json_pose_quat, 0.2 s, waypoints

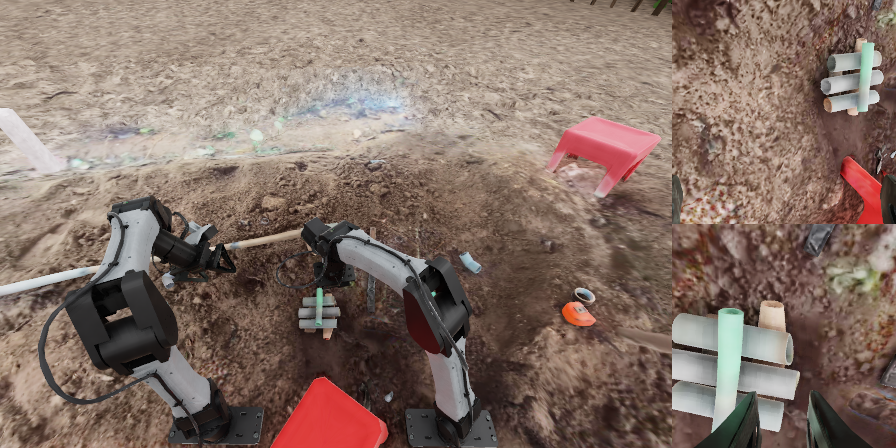R 322 7 110, 12 2 -99, 20 -98 0, 26. L 298 302 201, 7 -50 -86, -3 -86 50, 96. Camera -90 8 835, 66 -1 -75, 1 -100 2
{"right": {"position": [0.322, 0.007, 0.110], "rotation": [0.005, -0.993, -0.099, -0.062], "gripper": 0.026}, "left": {"position": [0.298, 0.302, 0.201], "rotation": [0.260, 0.965, -0.003, 0.036], "gripper": 0.096}}

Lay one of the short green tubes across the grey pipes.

{"right": {"position": [0.323, -0.053, 0.120], "rotation": [-0.006, -0.970, -0.238, -0.043], "gripper": 0.032}, "left": {"position": [0.299, 0.303, 0.201], "rotation": [0.258, 0.966, -0.005, 0.035]}}
